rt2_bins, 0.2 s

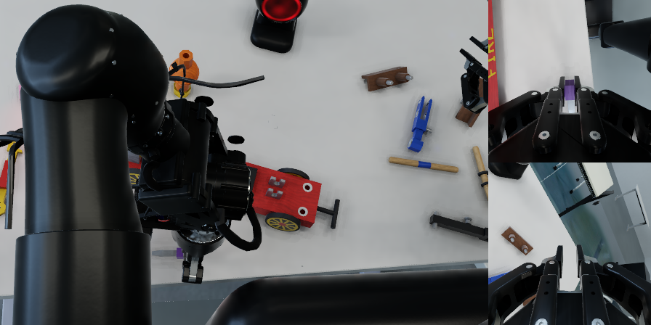R 479 -305 241, 88 6 -47, 44 -46 77, 19. L 235 119 48, 0 0 -100, -99 15 0, 14. Camera 3 197 883, 41 -18 -89, -9 -98 16

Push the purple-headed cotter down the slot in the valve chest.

0 128 128 128 128 128 128 194 125 123 141 114 130 135 255
